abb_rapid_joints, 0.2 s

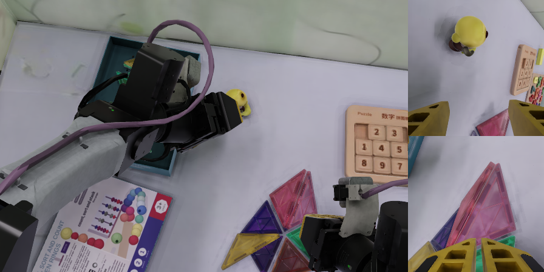R joints 3 51 15 -14 -26 8, 224 -145 57, 55 47 -69, 22 -88 -42, 4. L joints -21 99 55 -8 29 -49, 356 6 78, 33 -64 -69, 17 -68 71, 50. Camera 56 -2 817, 35 4 -94, 11 -99 0
T_ROB_R: MoveAbsJ [3.0,51.2,14.7,-13.8,-26.1,7.7], vmax, fine, tool0;
T_ROB_R: g_MoveTo 4.1;
T_ROB_L: MoveAbsJ [-21.1,99.4,54.9,-7.8,28.6,-49.4], vmax, fine, tool0;
T_ROB_L: g_MoveTo 49.8;

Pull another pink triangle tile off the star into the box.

T_ROB_R: MoveAbsJ [2.8,51.5,15.4,-11.0,-26.6,7.9], vmax, fine, tool0;
T_ROB_L: MoveAbsJ [-25.6,105.1,63.7,-19.5,37.7,-29.0], vmax, fine, tool0;
T_ROB_L: g_MoveTo 50.0;
